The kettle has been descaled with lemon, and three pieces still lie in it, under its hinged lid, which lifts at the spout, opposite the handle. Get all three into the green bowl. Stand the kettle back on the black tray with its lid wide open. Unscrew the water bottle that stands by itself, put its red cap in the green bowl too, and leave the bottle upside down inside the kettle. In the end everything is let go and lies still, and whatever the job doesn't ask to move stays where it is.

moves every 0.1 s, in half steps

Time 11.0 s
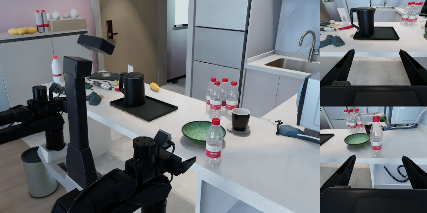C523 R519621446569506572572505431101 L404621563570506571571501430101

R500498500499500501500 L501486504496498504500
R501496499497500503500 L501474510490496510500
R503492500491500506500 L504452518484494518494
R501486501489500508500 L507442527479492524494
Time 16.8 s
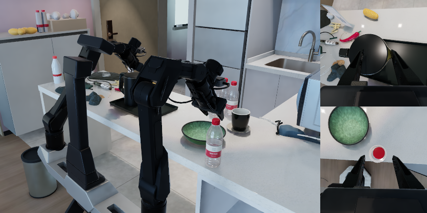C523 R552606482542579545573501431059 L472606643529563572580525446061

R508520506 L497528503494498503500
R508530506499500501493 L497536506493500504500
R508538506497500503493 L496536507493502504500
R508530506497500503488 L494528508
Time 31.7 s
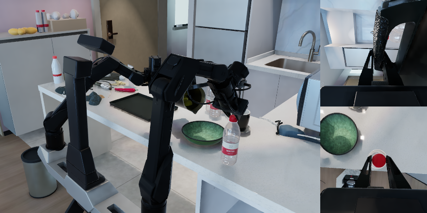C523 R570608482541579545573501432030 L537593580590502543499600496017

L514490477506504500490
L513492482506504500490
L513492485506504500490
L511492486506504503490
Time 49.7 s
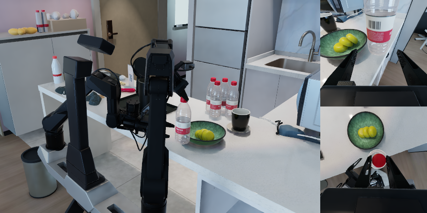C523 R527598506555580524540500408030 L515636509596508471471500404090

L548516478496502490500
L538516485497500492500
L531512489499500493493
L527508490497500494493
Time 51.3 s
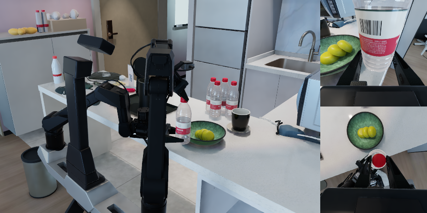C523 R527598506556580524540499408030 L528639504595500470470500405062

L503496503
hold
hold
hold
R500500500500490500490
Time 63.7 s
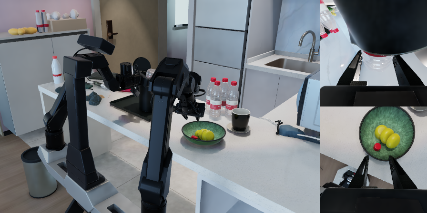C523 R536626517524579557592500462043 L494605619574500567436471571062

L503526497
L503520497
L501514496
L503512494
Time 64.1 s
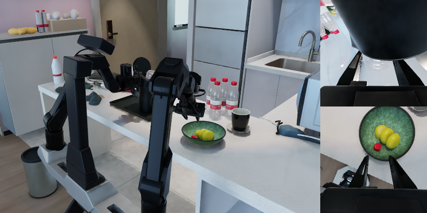C523 R536626517524579557592500462043 L493607619574500568435471570062

L503512494
L504512496
L504510496
L504508496
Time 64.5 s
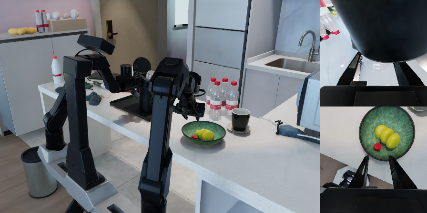C523 R536626517524579557592500462043 L494608619574501567436471571062

L501504496
L501502496
hold
hold
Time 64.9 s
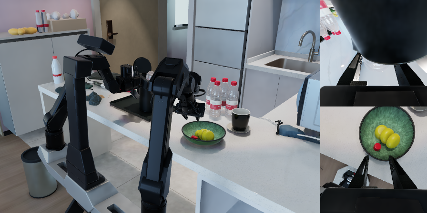C523 R536626517524579557592500462043 L494608619574501567436471571062

hold
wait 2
L500498500501500499520
L500498500501500499520
L500502500500500500516
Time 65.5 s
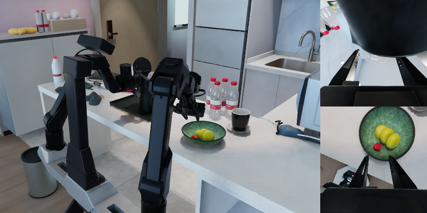C523 R536626517524579557592500462043 L494604617575497566436472572079

L496522510496496507500
L496522510496496507500
L496514507
L499508504
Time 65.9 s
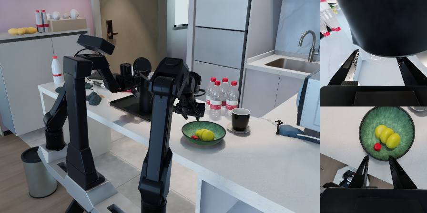C523 R536626517524579557592500462043 L494606618575499566437471572081

L493502499
L487494493
L476476481
L468462473
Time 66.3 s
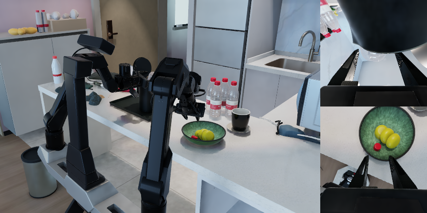C523 R536626517524579557592500462043 L491605616574501567436471571081

L463450466
L462450464
L463450463
L462450464
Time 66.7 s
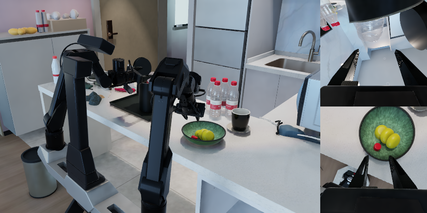C523 R536626517524579557592500462043 L485598611574501567436471571081

L475464474
L487480487
L496494496
L500504497
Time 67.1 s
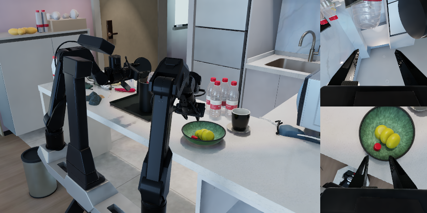C523 R536626517524579557592500462043 L482593609574499567436472571081

L500504497
L500504497
L499504499
hold
hold
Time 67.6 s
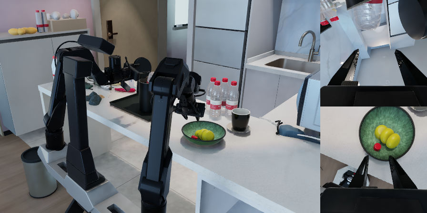C523 R536626517524579557592500462043 L482593608574500567436471571081

hold
hold
hold
hold
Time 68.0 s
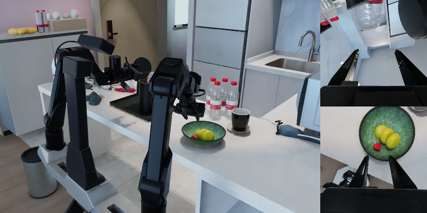C523 R536626517524579557592500462043 L482593608574500567436471571081

hold
hold
hold
hold
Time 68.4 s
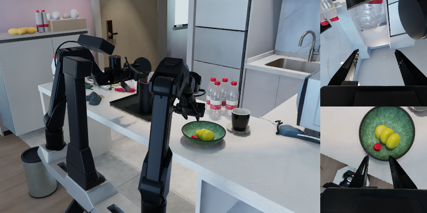C523 R536626517524579557592500462043 L482594608574500567436471571081

hold
hold
hold
hold
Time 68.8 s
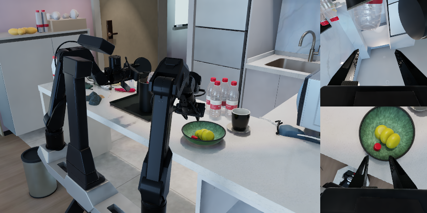C523 R536626517524579557592500462043 L482594608574500567436471571081

done
